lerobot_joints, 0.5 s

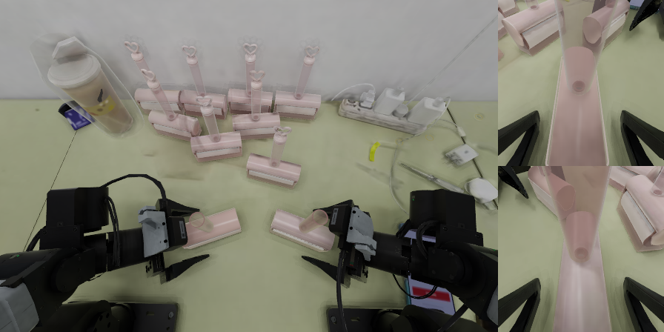R joints -13 65 9 -25 -56 -77, 152 -122 38, 28 79 -55, 94 -34 -2, 89. L joints 6 59 8 -20 55 67, 153 107 36, 27 -80 -53, -95 -32 1, 87. Camera 103 1 451, 43 1 -90, 2 -100 -1
{"right_j1.pos": -12.8, "right_j2.pos": 65.2, "right_j3.pos": 9.4, "right_j4.pos": -24.6, "right_j5.pos": -56.0, "right_j6.pos": -77.2, "right_grip.pos": 90, "left_j1.pos": 6.0, "left_j2.pos": 59.3, "left_j3.pos": 7.9, "left_j4.pos": -19.8, "left_j5.pos": 55.5, "left_j6.pos": 66.8, "left_grip.pos": 88}

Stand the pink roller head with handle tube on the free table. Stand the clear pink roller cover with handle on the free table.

{"right_j1.pos": -18.7, "right_j2.pos": 60.4, "right_j3.pos": 17.0, "right_j4.pos": -50.2, "right_j5.pos": -53.6, "right_j6.pos": -90.2, "right_grip.pos": 91, "left_j1.pos": 7.5, "left_j2.pos": 58.8, "left_j3.pos": 9.4, "left_j4.pos": -27.0, "left_j5.pos": 55.3, "left_j6.pos": 70.8, "left_grip.pos": 91}
